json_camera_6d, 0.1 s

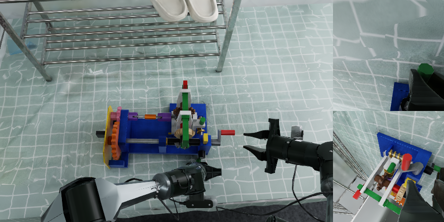R 231 84 786, -62 -8 78, -4 100 8, 29. L 100 184 876, 19 8 98, -98 7 18, 14. Camera 899, -1 -43 -90
{"right": {"position": [0.231, 0.084, 0.786], "rotation": [0.783, -0.015, 0.622, -0.041, 0.996, 0.075], "gripper": 0.029}, "left": {"position": [0.100, 0.184, 0.876], "rotation": [0.049, 0.994, -0.096, -0.981, 0.066, 0.181], "gripper": 0.014}}

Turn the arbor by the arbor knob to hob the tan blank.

{"right": {"position": [0.231, 0.084, 0.786], "rotation": [0.782, -0.012, 0.623, -0.043, 0.996, 0.074], "gripper": 0.030}, "left": {"position": [0.123, 0.184, 0.865], "rotation": [0.047, 0.996, -0.078, -0.967, 0.065, 0.246], "gripper": 0.000}}
